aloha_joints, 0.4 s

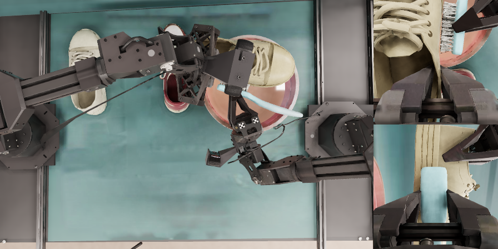R joints 18 12 43 -95 93 50, 99 -120 210, 92 37 11, -13 4 99, 31. L joints 15 22 -28 -4 70 30, 142 -68 241, 5 -44 -90, -97 21 -15, 3. Camera 4 -9 854, 3 0 -100, 0 -100 0
[0.265, 0.376, -0.483, -0.063, 1.220, 0.524, 0.05, 0.323, 0.201, 0.754, -1.666, 1.618, 0.868, 0.44]

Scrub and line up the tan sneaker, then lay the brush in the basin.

[0.266, 0.374, -0.480, -0.066, 1.221, 0.525, 0.00, 0.445, -0.008, 1.012, -1.637, 1.612, 0.916, 0.00]
